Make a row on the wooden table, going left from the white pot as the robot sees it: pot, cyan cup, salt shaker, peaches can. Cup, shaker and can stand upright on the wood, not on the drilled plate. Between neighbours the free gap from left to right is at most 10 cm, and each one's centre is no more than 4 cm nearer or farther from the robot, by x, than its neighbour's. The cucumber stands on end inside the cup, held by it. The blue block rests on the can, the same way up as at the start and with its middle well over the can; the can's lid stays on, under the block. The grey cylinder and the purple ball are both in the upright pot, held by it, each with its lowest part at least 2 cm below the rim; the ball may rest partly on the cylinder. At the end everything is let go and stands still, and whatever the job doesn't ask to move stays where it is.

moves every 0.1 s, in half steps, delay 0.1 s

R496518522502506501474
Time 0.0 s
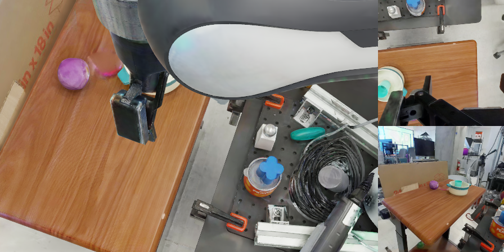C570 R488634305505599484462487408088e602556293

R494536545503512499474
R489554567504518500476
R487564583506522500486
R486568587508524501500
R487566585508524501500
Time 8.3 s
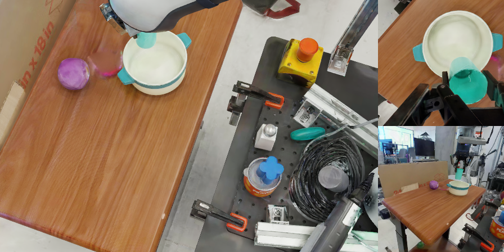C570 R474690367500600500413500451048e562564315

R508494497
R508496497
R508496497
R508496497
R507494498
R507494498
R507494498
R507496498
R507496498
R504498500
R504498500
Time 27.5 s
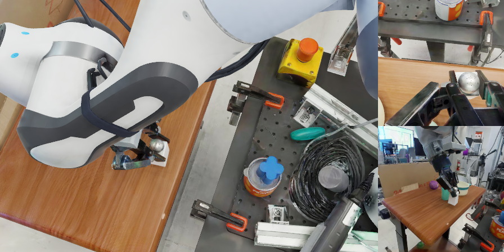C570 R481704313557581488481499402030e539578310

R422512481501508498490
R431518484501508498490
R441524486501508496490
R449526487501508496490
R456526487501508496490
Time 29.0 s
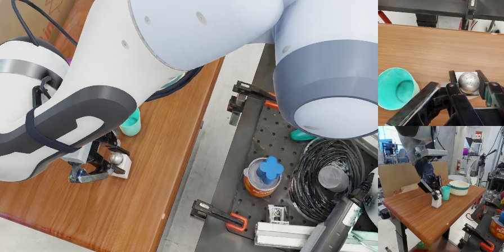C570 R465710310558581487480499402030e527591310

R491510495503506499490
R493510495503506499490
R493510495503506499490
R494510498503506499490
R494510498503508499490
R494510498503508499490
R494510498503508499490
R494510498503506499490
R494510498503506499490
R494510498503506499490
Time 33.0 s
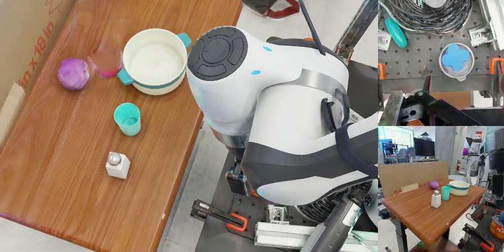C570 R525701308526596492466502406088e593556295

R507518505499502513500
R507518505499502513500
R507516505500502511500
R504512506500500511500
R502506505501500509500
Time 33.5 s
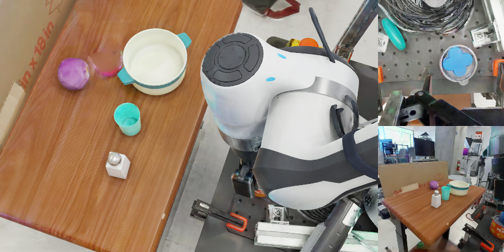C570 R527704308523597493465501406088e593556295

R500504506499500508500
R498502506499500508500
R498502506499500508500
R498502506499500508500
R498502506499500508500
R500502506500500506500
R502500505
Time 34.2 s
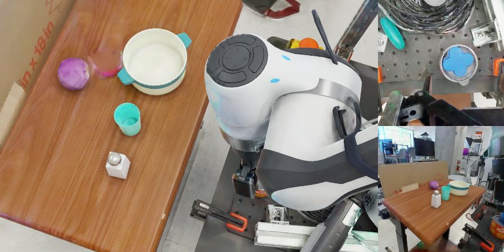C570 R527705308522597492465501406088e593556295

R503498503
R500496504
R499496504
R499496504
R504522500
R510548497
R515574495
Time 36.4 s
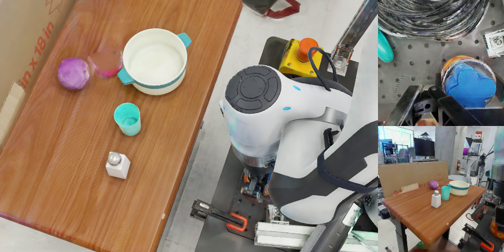C570 R531723307520598493464500407064e577558300

R495418496
R495390496
R495406496
R498432495
R505462493
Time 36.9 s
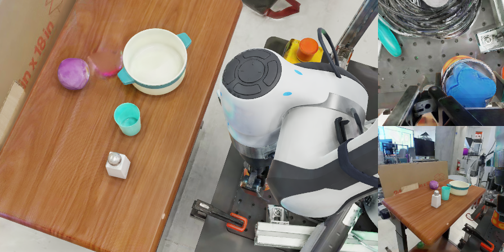C570 R530712308520598493464500407064e588556297

R510484491
R509496493
R507500494
R504500495
R501498496
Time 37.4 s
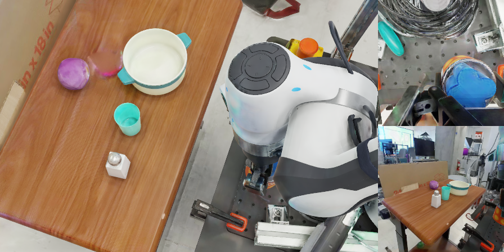C570 R530709307519598493465500406064e594556295

R500498496
R500498496
R500498496
hold
hold
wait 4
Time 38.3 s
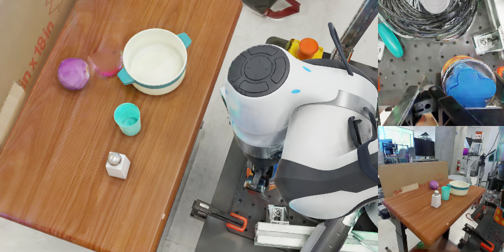C570 R531708307520598493465500406064e594556294

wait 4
R472494494
R446488485
R421486478
R407492475
R402500471500504496490
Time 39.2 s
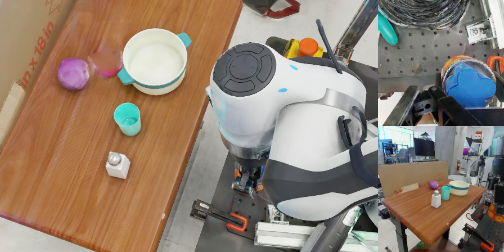C570 R523705305518598493467499406064e593556294

R402510471500506494490
R399514472500506494490
R399518474500506494490
R398520476500506494490
R399520478500506494490
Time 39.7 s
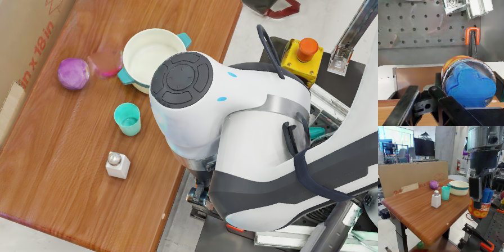C570 R506702299517598492467498405064e581557296

R399520478502506494490
R398520480505504493490
R398520482505504493490
R398522482505504493490
R397524484504504495490
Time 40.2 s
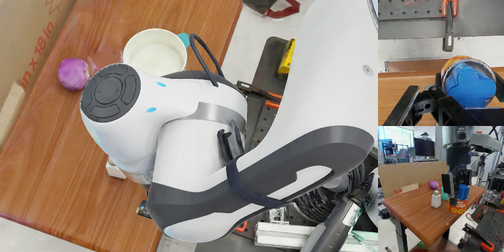C570 R486701293518598491467497406064e566561299

R397524484504504495490
R396526486506506496490
R396530486506506496490
R400536487507506494490
R408540488507504494490
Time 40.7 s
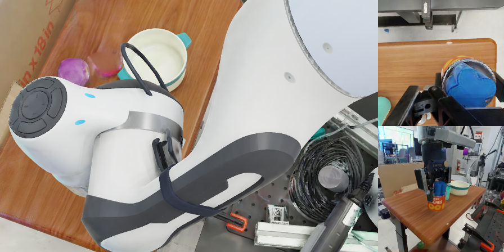C570 R468700288518598490467497406064e554566300

R429540496507504494490
R447554503506504496490
R465560508506506496490
R476564512506506496490
R480562512508506497490
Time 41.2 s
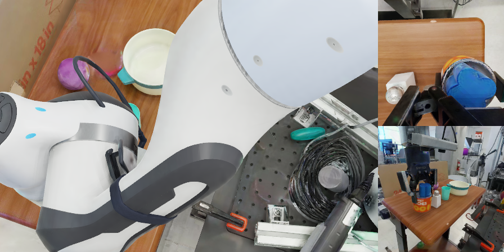C570 R459704285519598490467497406064e546571301

R482556512507506498490
R484552513509504499490
R485550516508504501490
R487550517508504501490
R489552517507506503490
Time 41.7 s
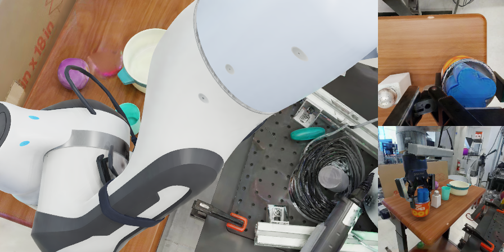C570 R458708285521597490467497406064e542575301

R489548517507506503490
R489544517507506503490
R491538518507506503490
R491534518507506503490
R490532520507504503490
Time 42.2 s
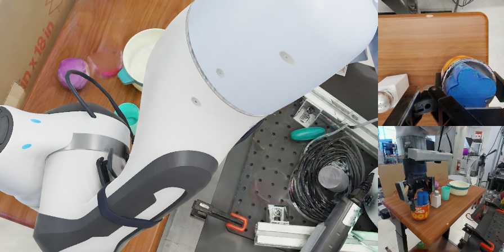C570 R458711284521597489467497406064e540576301

R491532518507504503490
R491532518507504503490
R491532518507504503490
R491532518507504503490
R491532518507504503490
R492530516506504500490
R496522509504504500490
R496510505
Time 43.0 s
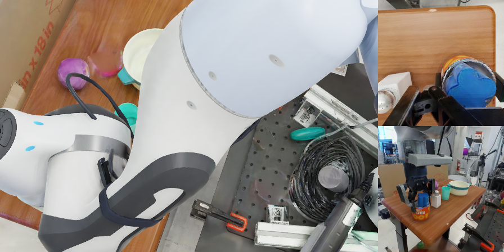C570 R457714286520598492466499406064e539577301

R497506503
R497504501
R499504502
R499504502
R499504502
R499504502
R499504502
R499504502
R499504502
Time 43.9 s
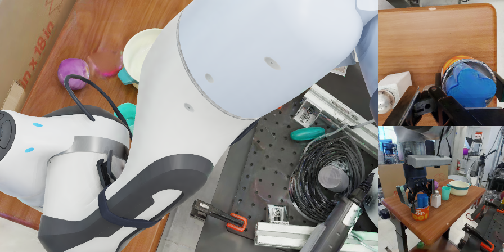C570 R457714286520598492465500406064e538577301

R499504502
R499504502500500500524
R499504502500500500524
R499504502500500500524
R500502500500500500517
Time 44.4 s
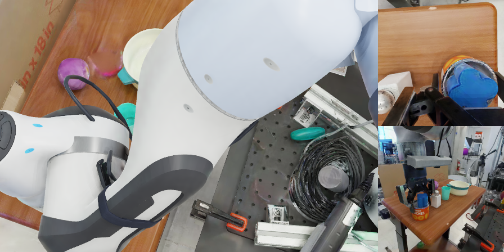C570 R457715287520598492465500406080e538577301

R499466497499500502508
R499432497
R504388500
R515352499
R551366511500494489500
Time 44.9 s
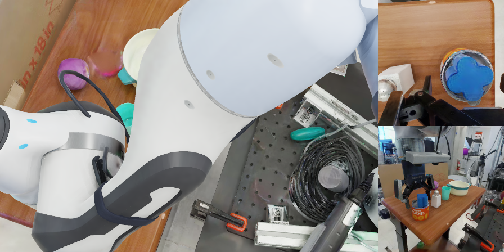C570 R454708288518598493465500406088e540576301

R581396523496490481500
R595434526495488479500
R605472534492484476460
R612494539490484475460
R615502540490482475460
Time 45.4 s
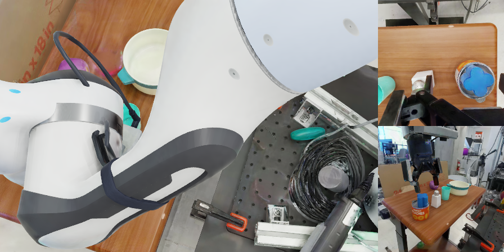C570 R465697293529595495470505405076e548570301

R592496529492486482465
R592490529492484482474
R597488531493482480484
R608488537493480478493
R589486530496484483500
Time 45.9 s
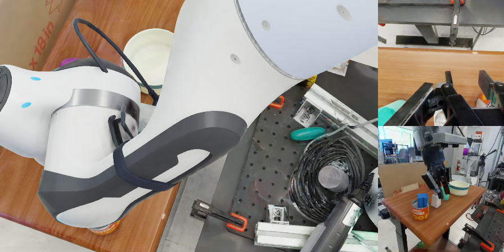C570 R477701299540592495477505403040e548570303

R590486533494484483500
R596486535495484481500
R606488541493482478500
R587486531494486483500
R588486532494484483500
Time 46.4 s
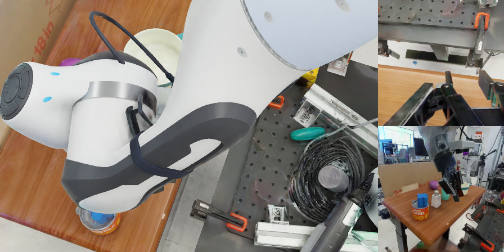C570 R491704307551586498485507401040e549569304

R594488534493484480500
R605490538493482478500
R585486529494486483500
R587486529492486482500
R590486533493484480500
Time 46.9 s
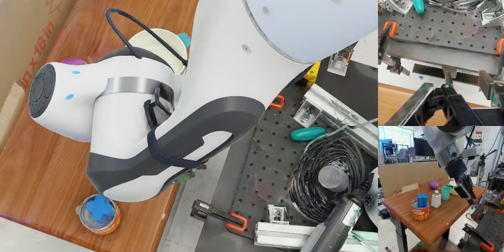C570 R504707314560580502493507401040e549569306

R601490539492482477500
R582488527492486482500
R585490529492486482500
R588492532491486479500
R599496538492484477500
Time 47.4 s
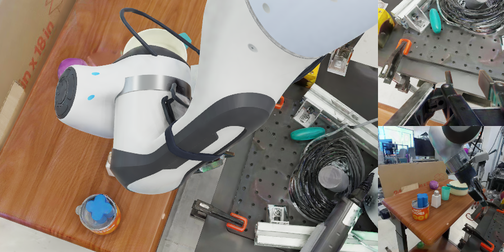C570 R515708320568573506501507400040e550569307

R579494528492488482500
R577500523490488481500
R572504519490488481500
R571506517490488481500
R567506515492490482500
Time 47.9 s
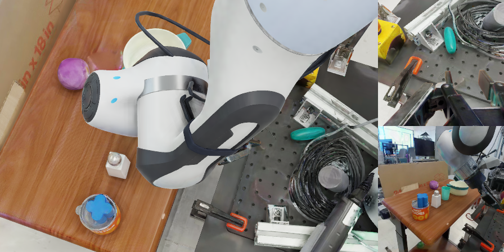C570 R528711326575565511510505401040e548570308

R556502511493492484500
R547502507492492488500
R539500504491494490500
R533500502493494491500
R532500501492496493500
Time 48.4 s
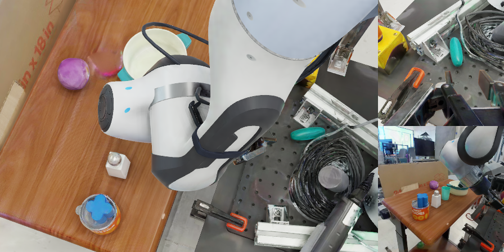C570 R534714328579560513514504401040e546572309

R530500501492496493500
R530502501492496493500
R530502501492496493500
R526498499491496495500
R520494497493496497500
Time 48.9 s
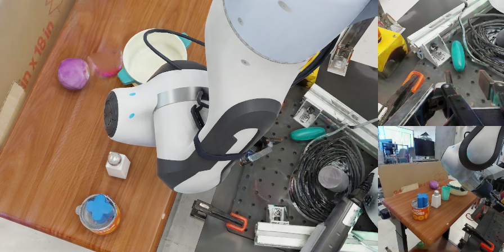C570 R537716329581557515516503401040e544574310

R516490498493498497500
R514490497494498500500
R512488496494498500500
R512488496494498500500
R512490496492498499500
R512490496492498499500
R512490496494498500500
R512490496494498500500
R512490496494498500500
R512490496494500500500
R512490496494500500500
R512490496494500500500
R512490496494500500500
R512490496494500500500
R512490496494500500500
R510488495
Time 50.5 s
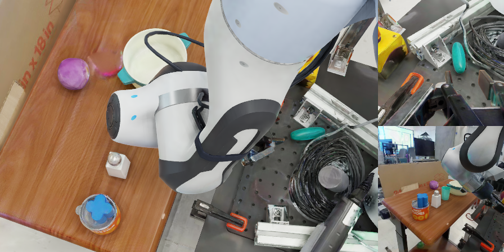C570 R538717329581556515517501401040e544574310

R506488496
R502490494
R500492494
R501492492
R501494492
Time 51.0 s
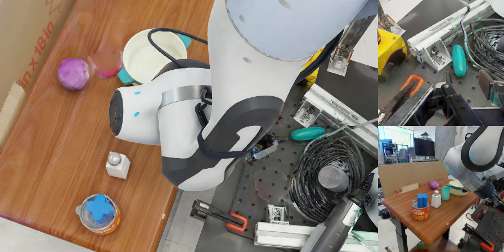C570 R539716329581556514517500401040e544574311

R517510496
R533526498499500502500
R547540501
R554548506
R548548510
R539544509
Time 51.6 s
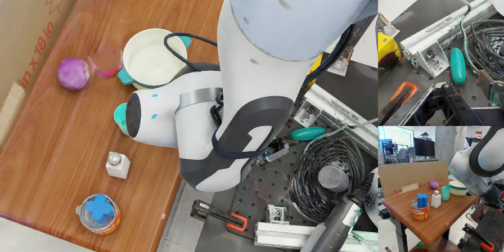C570 R547721329581557513517498402040e544574312

R527536508
R519530505
R509522505
R503516503
R500512504506500500500
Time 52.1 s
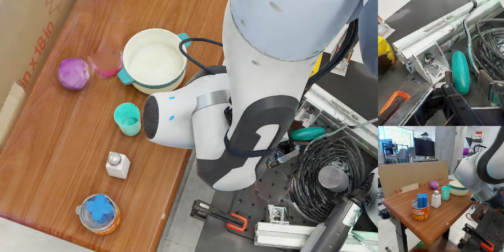C570 R551725330581557513518497402040e543576313

R499510504506500500500
R499510504506500500460
R499510504506500500460
R499510504506502500463
R497510501506502502472
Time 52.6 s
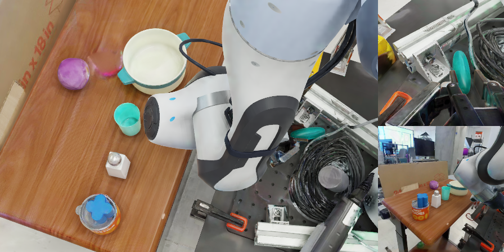C570 R551725330581557513518498402020e542576313

R497508501504502501480
R497508501504500501480
R489492500504500501480
R481474499
R469446497
R457420494
R454404491
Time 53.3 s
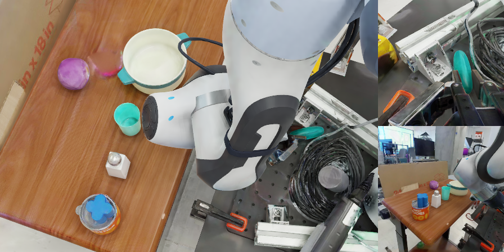C570 R549723331581557515518499402020e544574312

R456400485
R470424484
R482448485
R492470486
R499482487
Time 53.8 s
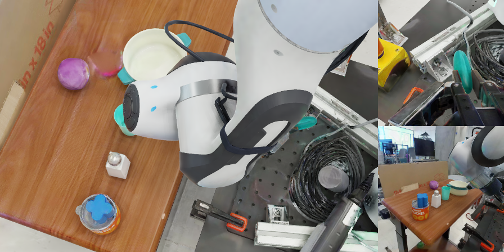C570 R544712331580558516518501402020e550569309

R499486485498502495490
R499486485498502495490
R499486485498502495490
R499486485
R499486485
R496488488
R494490493
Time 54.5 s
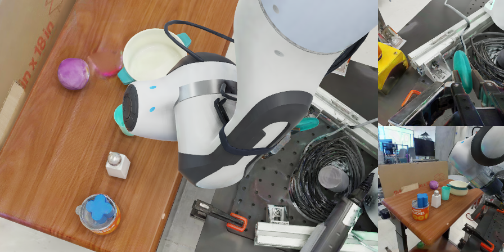C570 R544711329581557515518501402020e551569309

R494494498
R496496500
hold
hold
hold
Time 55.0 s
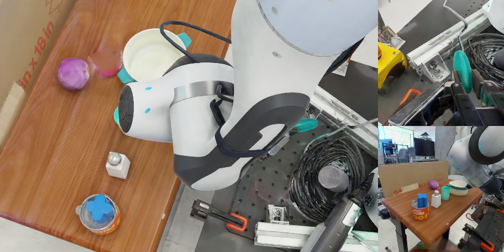C570 R544710329581557515518500402020e551569309

hold
R480492501496498511490
R458486503492498521490
R432476504487496534490
R414472506485494546490
R429476505487496540490
R429474507486496542490
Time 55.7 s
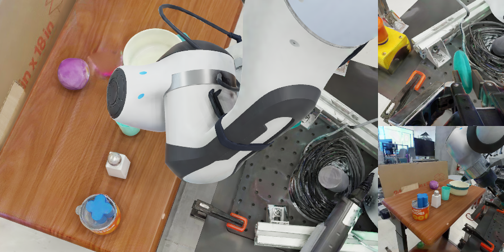C570 R532706329571569512520496402020e557565307

R429478505485494544490
R443486504487494538490
R438484504487494540490
R432482504486494542490
R443486504488496536490
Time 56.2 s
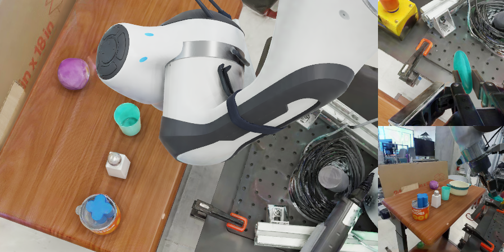C570 R520701329555583508524493403020e566561305

R438482506489496539490
R431480506488494542490
R442486506490494537490
R437482508489494541490
R430480509486494542490
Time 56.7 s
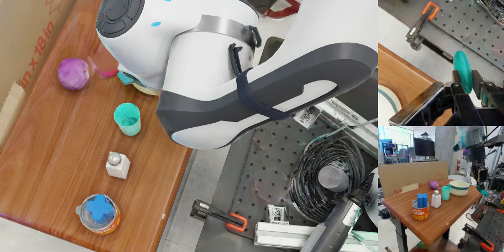C570 R505696329533594502530491405020e574558303

R443484510488496536490
R437482514489496539490
R430480516488496542490
R441486514490496537490
R438482517490496537490
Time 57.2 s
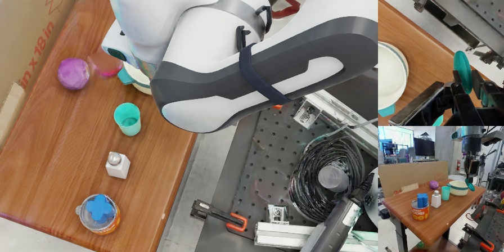C570 R492691329512599494535490407020e577557302

R431480516489494541490
R442484516493496536490
R442484518493496534490
R442486518494496532490
R440488517494496532490
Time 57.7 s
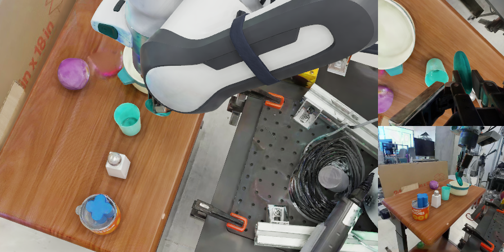C570 R480686329491599485540490409020e579557302

R450492519496498526490
R454502519497498525490
R459512518495498524490
R463518518495498524490
R468524522498500521490
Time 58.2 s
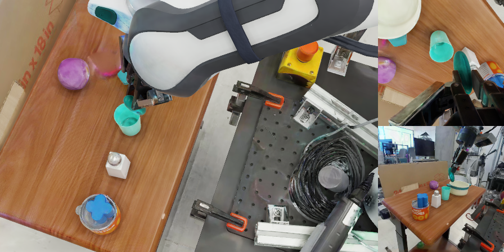C570 R471683328475594478544491411020e578557303

R476526523501500515490
R482532523501500513490
R485534522501500515490
R489538524501500515490
R493536523502502511490
